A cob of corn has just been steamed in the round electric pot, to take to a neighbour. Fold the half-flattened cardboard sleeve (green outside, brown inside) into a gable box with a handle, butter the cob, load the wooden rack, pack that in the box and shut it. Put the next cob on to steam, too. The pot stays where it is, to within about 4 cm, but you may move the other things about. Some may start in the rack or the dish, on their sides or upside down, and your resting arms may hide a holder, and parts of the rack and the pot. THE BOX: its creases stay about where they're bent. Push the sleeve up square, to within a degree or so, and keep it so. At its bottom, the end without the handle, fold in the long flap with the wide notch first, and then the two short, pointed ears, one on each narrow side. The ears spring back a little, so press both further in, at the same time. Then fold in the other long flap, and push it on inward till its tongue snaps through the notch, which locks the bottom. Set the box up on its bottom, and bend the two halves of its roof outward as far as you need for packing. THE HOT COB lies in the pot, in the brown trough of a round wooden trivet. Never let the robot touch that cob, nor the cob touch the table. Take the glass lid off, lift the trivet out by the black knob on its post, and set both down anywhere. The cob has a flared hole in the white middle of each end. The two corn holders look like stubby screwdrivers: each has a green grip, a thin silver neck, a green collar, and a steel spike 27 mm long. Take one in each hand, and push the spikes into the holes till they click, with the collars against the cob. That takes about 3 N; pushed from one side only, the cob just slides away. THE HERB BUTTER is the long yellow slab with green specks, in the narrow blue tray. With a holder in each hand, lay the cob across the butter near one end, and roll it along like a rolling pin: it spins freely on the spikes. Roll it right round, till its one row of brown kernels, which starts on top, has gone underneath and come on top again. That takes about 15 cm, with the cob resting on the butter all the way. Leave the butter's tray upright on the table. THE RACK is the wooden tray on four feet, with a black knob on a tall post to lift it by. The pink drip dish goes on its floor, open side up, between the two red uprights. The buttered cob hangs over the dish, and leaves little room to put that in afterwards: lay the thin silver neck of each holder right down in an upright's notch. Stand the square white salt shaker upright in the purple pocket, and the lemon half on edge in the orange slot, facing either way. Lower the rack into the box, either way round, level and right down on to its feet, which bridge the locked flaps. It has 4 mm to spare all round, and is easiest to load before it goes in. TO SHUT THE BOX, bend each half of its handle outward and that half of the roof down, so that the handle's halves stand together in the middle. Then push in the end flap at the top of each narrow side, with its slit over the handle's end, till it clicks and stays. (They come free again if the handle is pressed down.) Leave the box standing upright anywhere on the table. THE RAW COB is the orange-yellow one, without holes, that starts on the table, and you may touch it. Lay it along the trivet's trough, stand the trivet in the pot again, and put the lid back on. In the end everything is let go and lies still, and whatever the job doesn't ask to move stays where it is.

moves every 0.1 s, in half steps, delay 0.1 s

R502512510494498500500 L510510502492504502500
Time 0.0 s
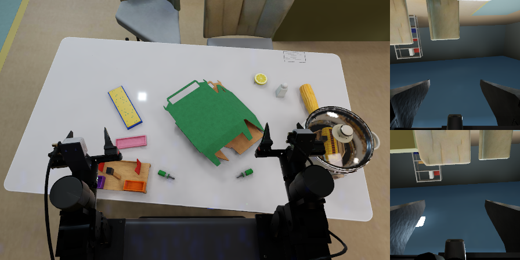C566 R556642316497511599400495497084 L427641310485508599401495486084

R501526518486496497500 L520520507486508505500
R502542534476492495500 L537538512473514511500
R504552548472490495500 L549544516467518514500
R505558562470486495500 L561552521459524520500
R507560572472482493500 L567558523455526522500
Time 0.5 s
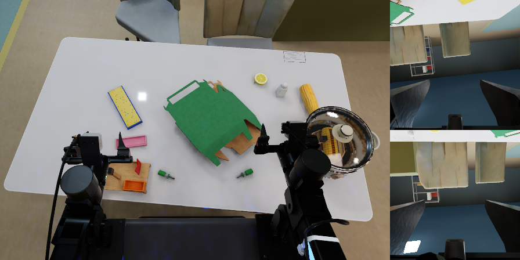C566 R557657323492537593400496493084 L437652312498533594401486502084

R508564576476480493485 L573562526455528522494
R506568578478480493485 L573564526455528522494
R506572576482480495465 L573564528453528520494
R508576576484480495472 L573566526451528520500
R507582572484478497461 L575572522449530520500
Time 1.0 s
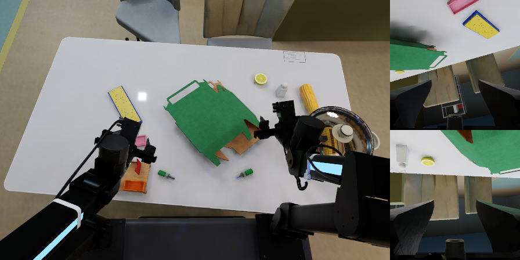C566 R559677340481558579402495479046 L454669318508569572408477532077

R507582572484478497474 L577576518447532519500
R507586568484480499473 L577576516447532519500
R505592564484480499485 L576578512445532521500
R505594562484480499488 L574578510443532521495
R503594562486480499500 L570580505443532521495
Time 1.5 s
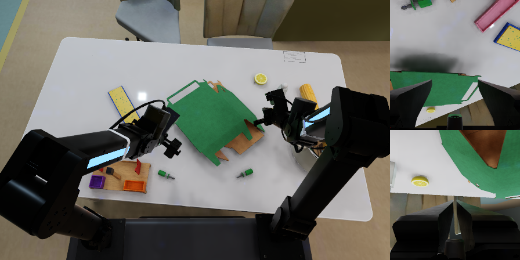C566 R562697358470567568406493466000 L473686324508594534423484562075

R503596558486482501500 L564580501445530519495
R502598552486482501500 L558582499449530520500
R499586530488486501500 L540572494463520514500
R493572512492490502500 L523562489476512509500
R492554500496494502500 L508548490486506505500
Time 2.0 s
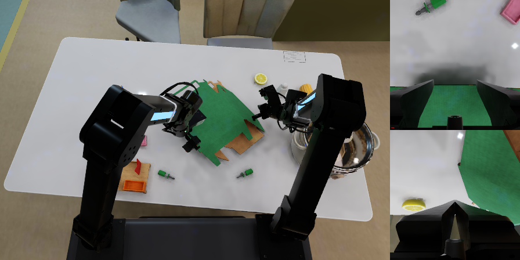C566 R563717369464572559411491456000 L486703327500600503436498577070

R492542498 L506540494492504502500
R494528498 L504528494
R494520498 L504520494
R494512500 L504514494
R494510500 L502510494
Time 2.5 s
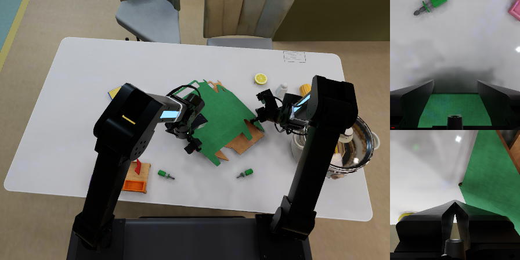C566 R563722369463572558411491456000 L486708327500600501437499578070

R494508498 L502508492
R494508496 L500508492
R494508496 L500508492
R494508496 L500508492
R494508496 L500508492
R494506498 L500508492
R496504500 L500506494
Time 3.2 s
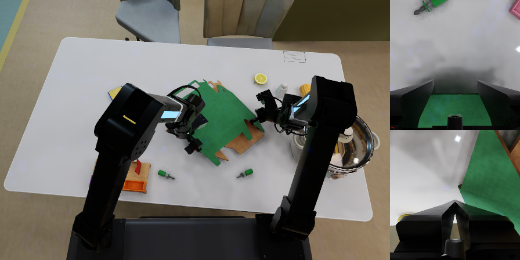C566 R563723369463572558411490455000 L487708327500600500437500578070

L500504496
hold
hold
R490506494 L508506504
R482512489 L516512511
R486512489 L514506509
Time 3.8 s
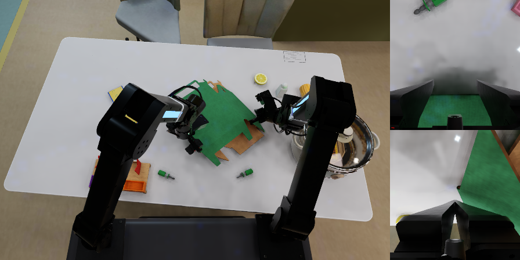C566 R561723368462572558412490454000 L488710328500600500438500579070

R494506494500498500500 L506498504
R496504494500494502500 L512490511502500498500
R490506490498488504500 L517486517506500496500
R482506493498482508500 L521482527506500496500
R472508493498478510500 L520480533506498494500
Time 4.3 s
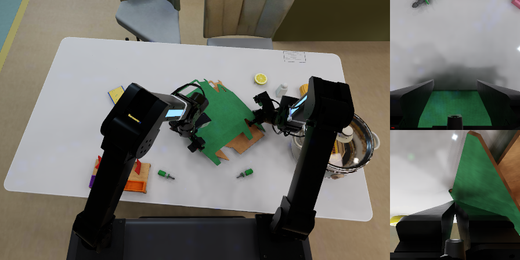C566 R560724369458570558414491449000 L490708330499600500438500579070

R462508500499474512500 L510480537506498494500
R454510504501472512500 L500482538504496496500
R450510504501470512500 L494482540504494496500
R446512503499470514500 L492484538502494496500
R444512501497468514500 L494486536502494498500
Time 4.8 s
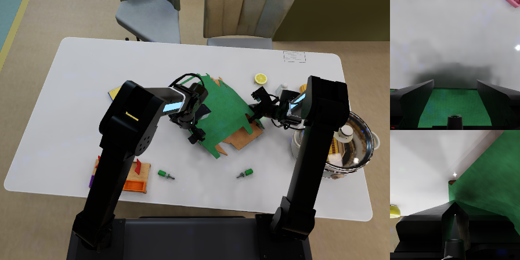C566 R555722376445563555426492434000 L489704337500600501436499577070

R442514497497468514500 L494486536
R442514495497470516500 L496488538502496496500
R442516495495474516500 L496488542502496496500
R442516495495476516500 L496488542502494496500
R442518495493476516500 L496488540502494496500
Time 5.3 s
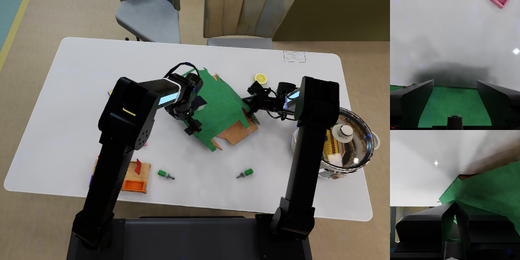C566 R548721383431554548439494421000 L485702343498600499434499575070

R442518493493476516500 L496490540502494496500
R444520493493476516500 L498492542502496496500
R442522491491476514500 L498494542504496496500
R442522489489476512500 L498496544504494496500
R453524480488480509500 L508496538504496496500
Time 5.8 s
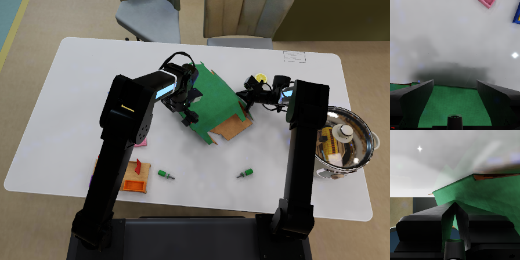C566 R542721390421545540453495412000 L482701350497600496432500573070

R463524468486484509500 L518496533506498494500
R470524465484486509500 L525498529508498494500
R472524463484490509500 L525498529510498492500
R472524463484492507500 L523500527510498492500
R470524463484494507500 L521502525510498492500
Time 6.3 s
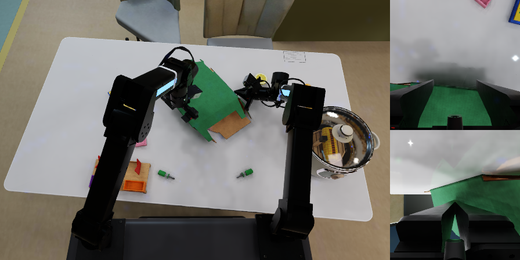C566 R541720391418544537458496410000 L482700351496600494431501573070

R470524463482494507500 L521502525510498492500
R472524463482494507500 L521502525510498492500
R470526463482494507500 L521502525510498492500
R470524463482494507500 L521502525512498493500
R470524463482494507500 L521502525512498493500
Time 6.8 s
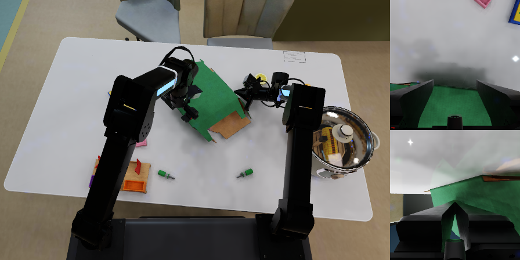C566 R541720391418543537458497409000 L482700351496600494431501573070

R470524463482494507500 L521502525512498493500
R470524463482494507500 L523500525510498492500
R472526463482494507500 L521500525510498492500
R483524469478506501500 L517504517510498492500
R495522476474520497500 L512506509510498492500
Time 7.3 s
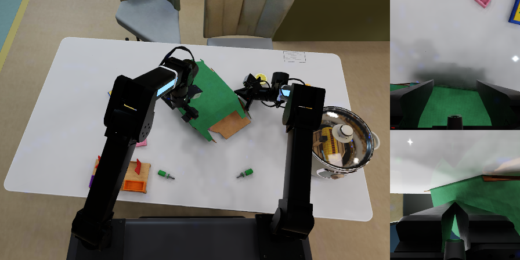C566 R541720391418543537457496410000 L482701351495600494431501573070

R505522484470530491500 L510508504510496492500
R512520495473534487500 L508504500508496494500
R520518501475536485500 L504504494504496496500
R526512505479536485500 L502504490
R532506508485534485500 L503506484
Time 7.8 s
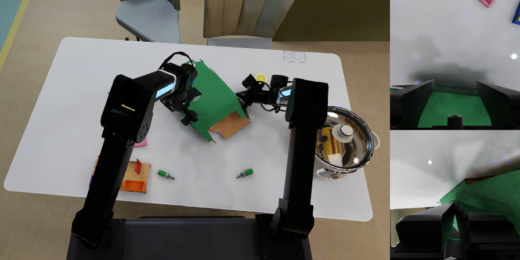C566 R544723389433558547436486425000 L482703349498600497430500572070

R534500508491530486500 L501506480
R528500499494520492500 L511508479
R520502491496510496500 L519508479
R517504483 L525508479
R517504483 L525506479
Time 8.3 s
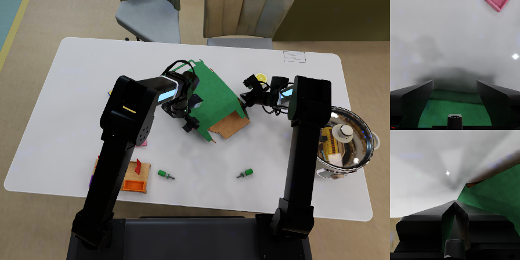C566 R549724388442563551426487434000 L484706343498600497431500572070

R513504483 L525506481
R511502484 L525506481
R508500490 L517504489
R508498498 L506500498
R506496502 L500496504
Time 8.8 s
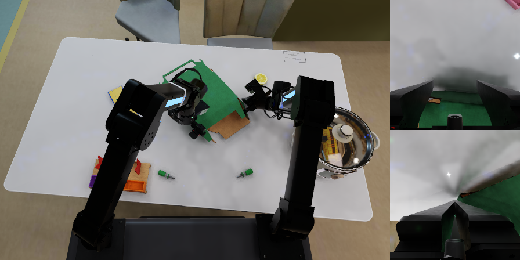C566 R550725384443564552426487434000 L489707339498600498431500572070

R504496502 L498496504
R506496502 L498496504
R506496502 L498496502
R504498500 L498496504
L498496504
L498498504
L498498504
L498496504
L498496504
L498498504
L498498504
L498496504
L498496504
L498496504
L498496504
L498498504
L498498502
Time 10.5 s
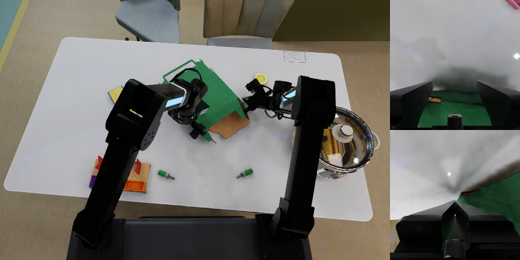C566 R551725385443564552426487434000 L489707339498600498430500572070

hold
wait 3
R498500498 L502500504
R494500496500498500500 L506500506
R490498496 L510500506
R488498495502496502500 L510502502498498502500
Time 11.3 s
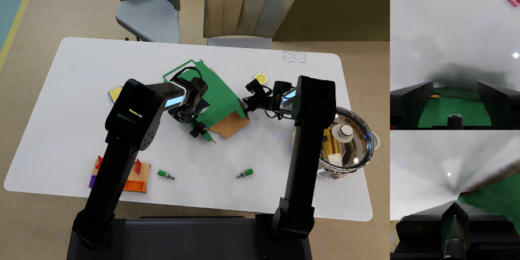C566 R550725384443564552426487434000 L490706341499600499430500571070

R488500497 L508504498
R490500498502494502500 L506502500
R486504493502490506500 L512500507500500498500
R482506489500484508500 L517498513502500498500
R477508487497482512500 L517496515504498496500
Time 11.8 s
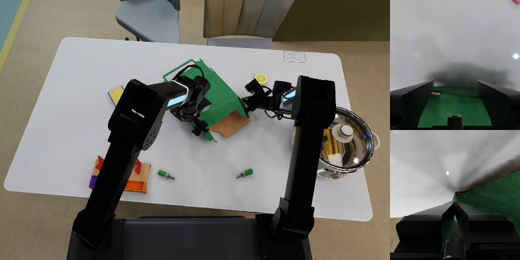C566 R550724385441562551429489431000 L491706342498600498429500571070

R469510482497480512500 L515494515504496496500
R461510484497480514500 L511494513504496496500
R457510484497478514500 L509494512502494496500
R453510484497478514500 L507494512502494498500
R451510482497478514500 L505494512502492498500
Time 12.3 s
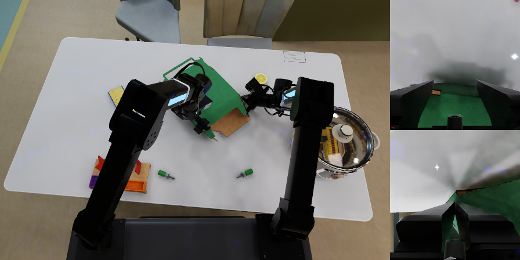C566 R548724386433557547437490423000 L492704343499600499427500568070

R449512482495478514500 L505498512502492498500
R447512479493478514500 L503498512502492498500
R449512480493478514500 L503498512502492498500
R449512480495478514500 L503498512500494498500
R451510480495480514500 L503500512500494498500
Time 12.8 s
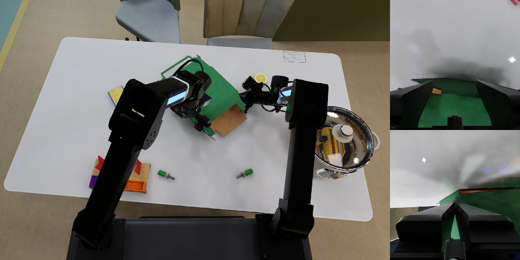C566 R542723388425552540448491415000 L492703345498600499424499564070

R453508480495480514500 L502502510500492500500
R461508480493484512500 L506502510500494498500
R467508478493486512500 L507502512
R473508479494490510500 L509504512
R475508479492492510500 L510504510
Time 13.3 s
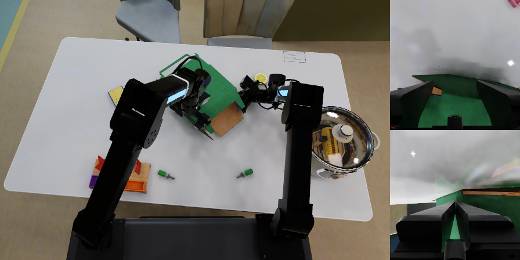C566 R539723389420549536455491411000 L491702346497600497422500562070

R475508477492492510500 L510504508
R475508477492494510500 L510504508
R477508477492494508500 L508504508
R477508479492494508500 L508504508
R477508479490494508500 L508504506
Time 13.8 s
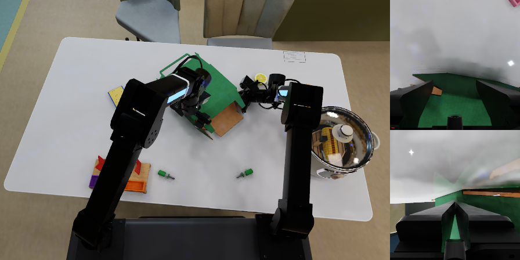C566 R539723389420548535456491411000 L492702346497600497422500562070

R477508479490496508500 L508504506
R477508479492496508500 L508504508
R477510479492494508500 L508504506
R477508479492494508500 L508504506
R477508479492496508500 L508504508
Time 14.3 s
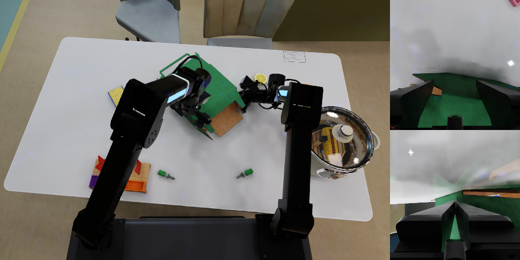C566 R539723389420548535456491411000 L492702346498600497421500562070

R479508479492496508500 L508504508
R479508481492496508500 L508504506
R479506483492496508500 L508504506
R479506483492496508500 L508504506
R479506483492496508500 L508504506
R479506483492494508500 L508504506
R479506481492494508500 L508504506
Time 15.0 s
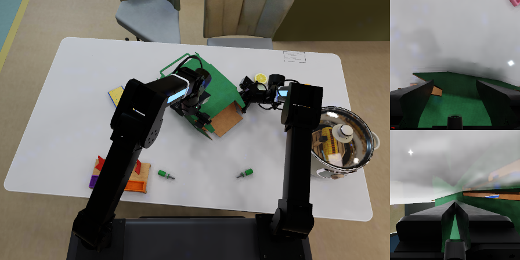C566 R539724388419548534456490411000 L492703346498600498421500562070

R481506483494496506500 L506502504
R483506485494496504500 L504502502
R485504485494496504500
R487504487496496504500
R487504487496498504500
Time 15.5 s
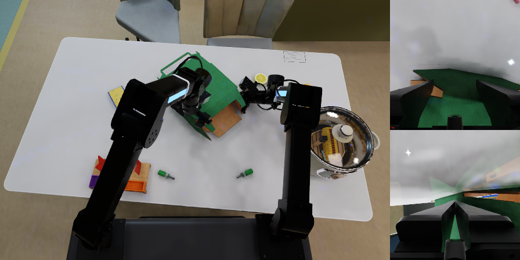C566 R538724388419548533457488411000 L492703347499600498421500562070

R486504489496498504500
R486504489496496504500
R488502491496496504500
R486502491
R486502491
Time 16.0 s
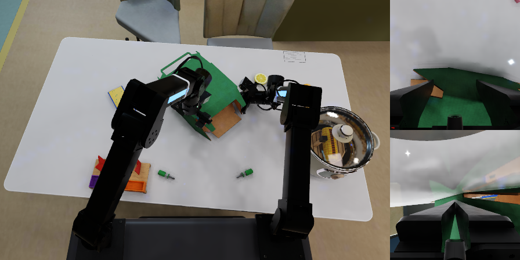C566 R538724387418548533457487411000 L493703347499600498421500562070

R488502491
R496498490 L496494496498500502500
R504494490 L492488494
R519490485 L483476487
R535486484 L477466481
R557478479504502498500 L479446489502500498500
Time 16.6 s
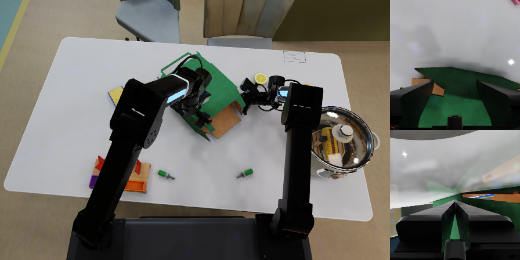C566 R540724384417547530458484410000 L492700345499600499421500562070

R569472473508502494500 L484432501504502496500
R576462496523504481500 L492444534519506483500
R577456518534504468500 L499466556531512469500
R556456499530508459521 L506482574540516462500
R534458464522512459521 L514482583544516460500
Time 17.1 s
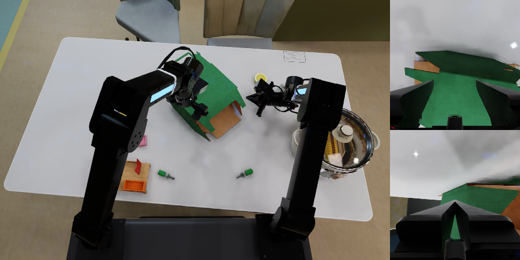C566 R555715381427555541454504411006 L491690355517597516424503565070

R507472432509524472540 L518478585548516458500
R492482424503534484538 L520478585548518456500
R468492424500544502540 L518480585546518458500
R453494434503548514531 L518484585546516460500
R438502451503548520522 L511508561531512471500
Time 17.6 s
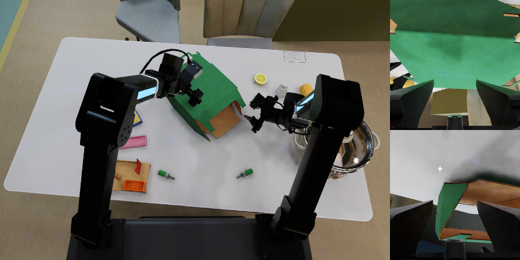C566 R549713359443561555435508425073 L496687375551574545432502574070

R432504465501550520511 L508522542521508483500
R440510491501538514500 L505524522510506492500
R455512510502528510500 L502520510504502498500
R475512529504518504500 L498510504
R480514533502510502500 L494506500
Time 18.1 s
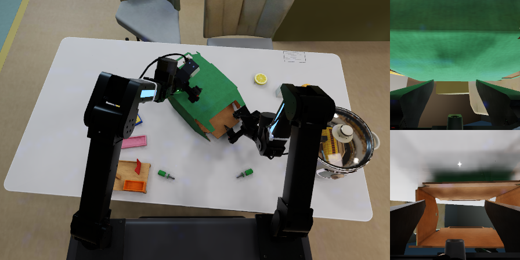C566 R534717355451557566419499441083 L497691381558565549435501576070

R489510529502506500500 L494504500
R493508522 L494504498
R500506510 L492504498
R504502506 L492506498
R506500504 L494504498
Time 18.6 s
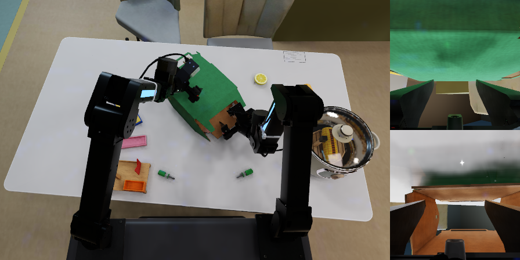C566 R532719359452556567418499442083 L498691381558565550435500576070

R506500504 L494504498
R506500502 L492506498
R506498504 L492506498
R506498504 L494504498
R506498504 L494504498
R506498504 L492506498
R506498504 L492506498
R506498504 L494504498
R504498502 L494506498
R502498502 L492506498
R502498502 L492504498
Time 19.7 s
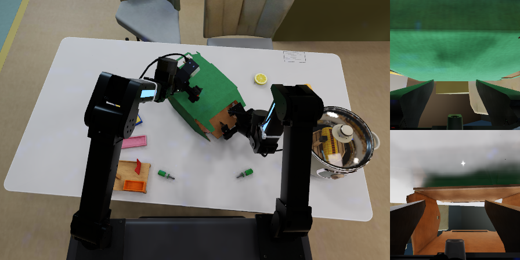C566 R532719359453557568418499443083 L498691381558565550435500576070

L494504498
L494506498
R502498502 L492506498
L492506498
L494504498
L494506498
L492506498
L492504498
L494506498
L494506498
L492506498
L492516496500502502500
L492526494
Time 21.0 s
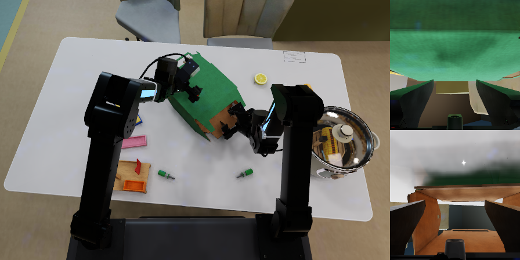C566 R532719359453556568417500444083 L498691381558564550435500576070

L483554473488502507500
L474578455473500511500
L465592438465496516500
L456610422457494520500
L445634399447492527500
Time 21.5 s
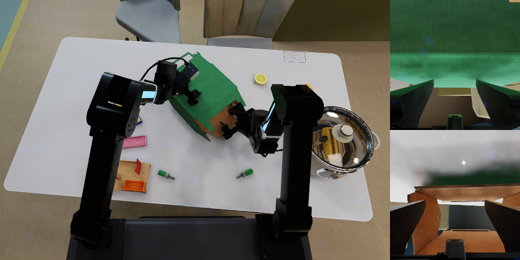C566 R532719359453556568417500444083 L497695380559566547437501577070

L434656377434490533500
L437642385438488531500
L441638389441488529500
L443638391441488529500
L445638393441488529500
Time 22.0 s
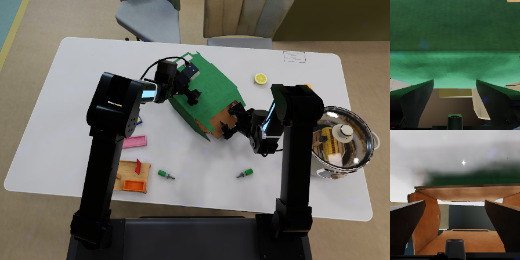C566 R532719359453556568417500444083 L497695380558567546437501578070

L443638391443488529500
L441638389443486529500
L439638389443486529500
L439638389443486529500
L439640389443486527500
L439640389443486527500
L439638389443486529500
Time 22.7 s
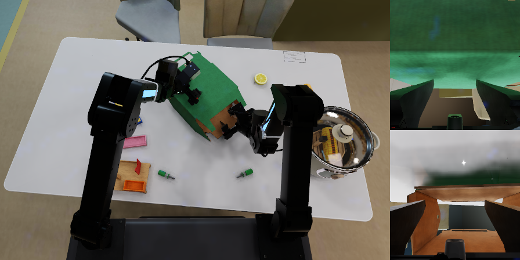C566 R532719359453556568417500444083 L498695380558567546437501578070

L439638389441486529500
L439638389441486529500
R512498503 L439638387441486529500
R524496505500502500500 L439640387443486529500
R526496507 L439638389443486527500
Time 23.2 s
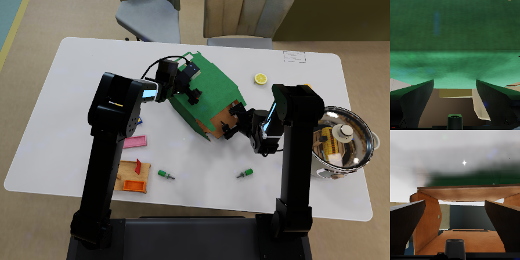C566 R535719359454557569416499445083 L498695380558567546437501578070

R520496509 L439638389443486527500
R518496509 L439638387441486529500
R516496511 L439638389441486529500
R508498506498500498500 L439638387441486529500
R502498502494504496500 L439640387441486529500
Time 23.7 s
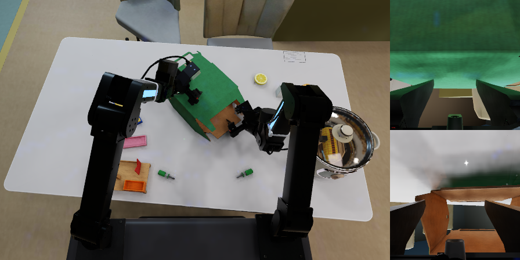C566 R540719361455557569416499446083 L498695380558567546437501578070

R477488477492506496500 L439640387441486529500
R454478454490506496500 L439638387441486527500
R444460451492504496500 L439638387441486527500
R456444462494506496500 L439638387441488527500
R477428481494510496500 L439638387441486527500
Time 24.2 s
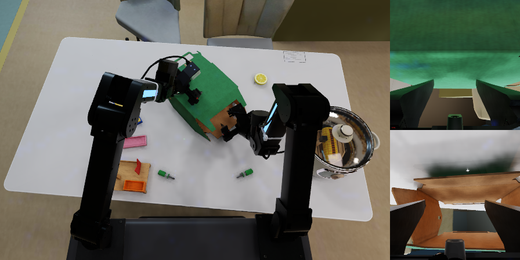C566 R531712353460563567414500448083 L498695380558567546437501578070

R490422490492510496500 L439638387441486529500
R494422500492508496500 L439638387441486529500
R488430501490506498500 L439638389441486527500
R477448513490502498500 L439640387441486529500
R469462525494502500500 L439638387441486529500
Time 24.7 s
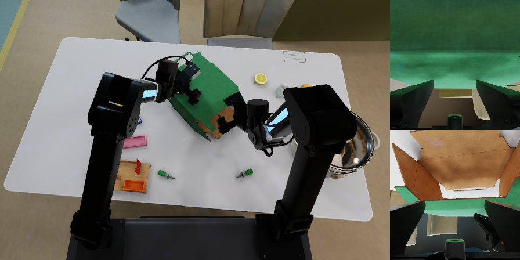C566 R528693354465566567412501453083 L498695380558567546437501578070

R479482515 L439638387441486527500
R492494504 L439640387441486527500
L439638387441486529500
R498496502 L439638389443486529500
R498496504 L439640387441486527500
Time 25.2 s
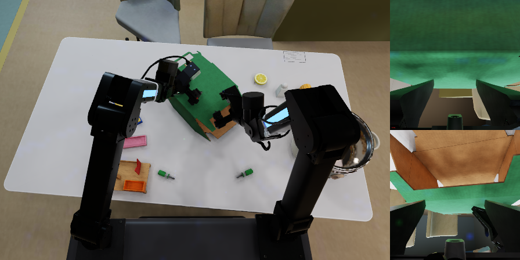C566 R526692356465567566411500454083 L498695380558567546437501578070

R498496504 L437638387441486527500
R498496504 L439638387441486529500
R498496504 L439638387441486527500
R498496504 L439638387441486527500
L439638387441486527500
L439640387441486529500
L439638387441486527500
R498508502 L439638387441486527500
R496518504 L439638387441486527500
R496524508 L439638387441486529500
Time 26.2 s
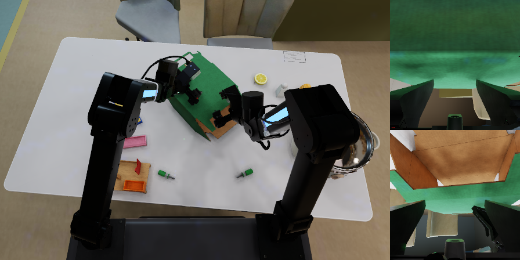C566 R525693356465567565411500453083 L498695380558567546437501578070

R494524510 L439638387441486527500
R496520508 L439638387441486527500
R496520506 L439638387441488529500
R496518508 L439640387441486529500
R494518508 L439640387441486527500
